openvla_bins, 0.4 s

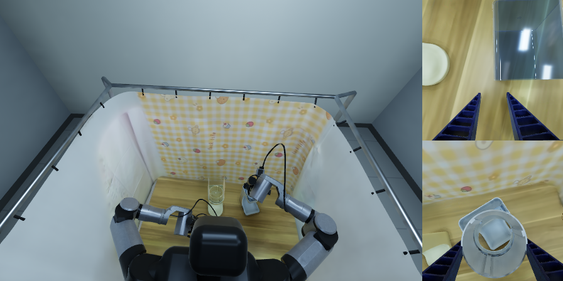R 264 286 1121, 12 19 97, 96 22 -17, 82. L -10 537 1107, 48 52 71, 15 75 -65, 41. Camera 1278, 1 -66 -75

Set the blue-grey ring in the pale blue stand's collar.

128 131 135 128 128 128 154 128 129 128 128 128 128 99
